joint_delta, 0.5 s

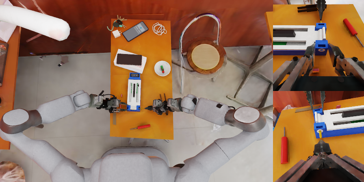R joints 50 36 -126 108 63 16 -23, 361 -86 39, 4 77 -64, 100 -5 0, 0. L joints -35 -40 104 -104 -60 -12 29, 366 26 50, -4 -81 -59, -100 5 0, 28. Camera 118 -30 1391, 25 0 -97, -1 -100 0

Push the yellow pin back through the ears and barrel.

R494512507502506497509500 L500500500500500500500472
